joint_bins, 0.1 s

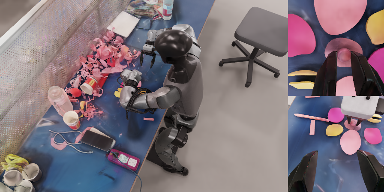R joints -53 -68 58 18 47 -23 77, 233 -123 101, -18 82 -54, 98 21 -2, 50. L joints -75 29 -71 -5 0 70 -65, 254 19 19, -3 -14 -99, -99 12 1, 17. Camera -163 660 1158, 25 -48 -84, -89 -46 -1

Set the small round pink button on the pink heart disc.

128 128 128 128 128 128 128 157 128 128 128 128 128 128 128 93
